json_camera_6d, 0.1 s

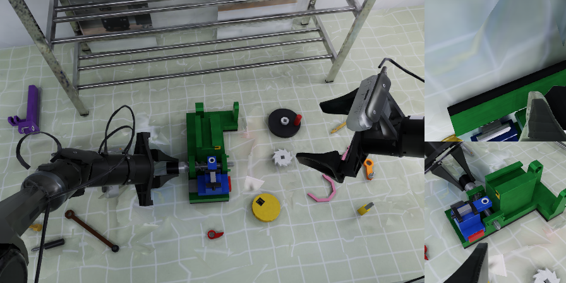R 173 -16 532, -71 -7 70, 47 -79 40, 100. L -89 56 689, 63 3 78, -6 -99 9, 26. Camera 676, 0 -48 -88
{"right": {"position": [0.173, -0.016, 0.532], "rotation": [-0.518, -0.612, -0.597, 0.470, -0.787, 0.399], "gripper": 0.100}, "left": {"position": [-0.089, 0.056, 0.689], "rotation": [-0.775, 0.100, 0.624, -0.057, -0.995, 0.088], "gripper": 0.026}}

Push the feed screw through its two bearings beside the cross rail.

{"right": {"position": [0.173, -0.016, 0.532], "rotation": [-0.519, -0.611, -0.599, 0.470, -0.788, 0.398], "gripper": 0.100}, "left": {"position": [-0.085, 0.056, 0.689], "rotation": [-0.776, 0.107, 0.621, -0.064, -0.994, 0.091], "gripper": 0.024}}
